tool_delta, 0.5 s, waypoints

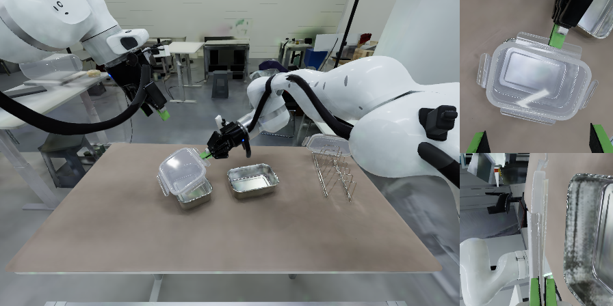R -80 422 541, -81 34 -48, 27 94 21, 3. L -201 253 507, 35 93 13, 75 -20 -63, 83. Camera 566, 2 60 80, 100 -3 0

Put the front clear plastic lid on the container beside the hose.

R496532495482498499498 L500500500500500500500
